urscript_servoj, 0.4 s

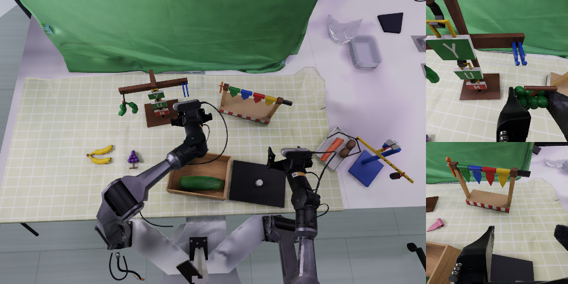R joints -15 45 -27 22 20 -30, 257 -310 194, 82 0 -57, 0 -100 -1, 98. L joints -53 110 -90 59 56 -85, 421 23 186, 78 11 -61, 14 -99 -1, 43. Camera 22 1 1045, 30 -7 -95, -4 -100 6
servoj([-0.2690, 0.7823, -0.4768, 0.3821, 0.3428, -0.5248]) # right
rq_move(3) # right
servoj([-0.9253, 1.9260, -1.5712, 1.0252, 0.9793, -1.4905]) # left
rq_move(143) # left

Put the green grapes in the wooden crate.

rq_move(0) # right
servoj([-0.9700, 1.7640, -1.4245, 0.6152, 0.9619, -0.9752]) # left
rq_move(170) # left
